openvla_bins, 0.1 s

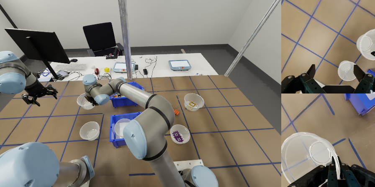R -377 87 916, -26 55 79, 86 51 -8, 7. L -565 52 705, -2 64 76, 82 -43 38, 90. Camera 901, 0 -68 -74

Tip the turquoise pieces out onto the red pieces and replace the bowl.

128 131 131 128 128 128 19 128 128 128 128 128 128 255
